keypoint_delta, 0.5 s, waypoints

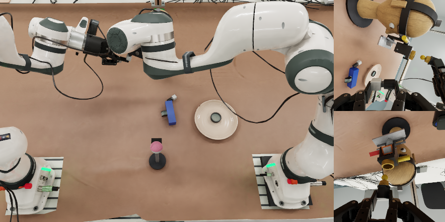R -21 725 701, 29 60 74, -92 -2 38, 27. L -146 815 624, 91 42 1, 39 -85 34, 48. Camera 1072, 1 91 42, 100 -1 0

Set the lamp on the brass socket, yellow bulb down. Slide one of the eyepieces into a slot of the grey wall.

R488512502476502507526504486 L500500500485535486516466514
